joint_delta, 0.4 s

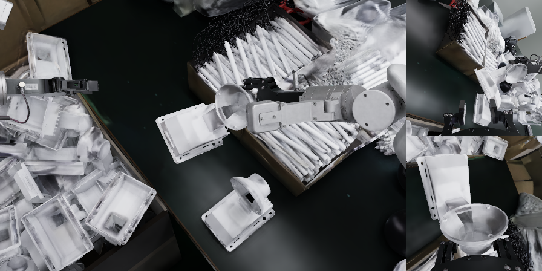R joints 91 7 -115 -57 39 -28 36, 493 159 215, -4 79 -61, 60 51 62, 48. L joints -3 109 55 -92 -130 16 -54, 366 425 233, 66 -62 -42, -6 -60 80, 38. Camera 124 37 882, 37 21 -90, 50 -87 0

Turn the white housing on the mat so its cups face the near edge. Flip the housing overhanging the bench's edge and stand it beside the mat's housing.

R544463476462458563497457 L521530482543555546506501
